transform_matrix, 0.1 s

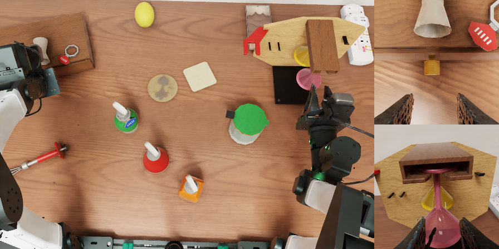R 377 -329 179, 100 -3 0, -3 -100 0, 30. L 427 363 82, 54 15 -83, 28 -96 1, 41. Camera 47 -26 869, 32 1 -95, 3 -100 0
right matrix: 0.003 -0.027 1.000 0.377 -0.001 -1.000 -0.027 -0.329 1.000 -0.001 -0.003 0.179; gripper: 0.030
left matrix: 0.793 0.281 0.541 0.427 0.240 -0.960 0.147 0.363 0.560 0.014 -0.828 0.082; gripper: 0.041

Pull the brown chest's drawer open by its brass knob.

right matrix: 0.004 -0.027 1.000 0.377 -0.001 -1.000 -0.027 -0.329 1.000 -0.001 -0.004 0.178
left matrix: 0.790 0.280 0.546 0.430 0.232 -0.960 0.157 0.367 0.568 0.003 -0.823 0.085; gripper: 0.040
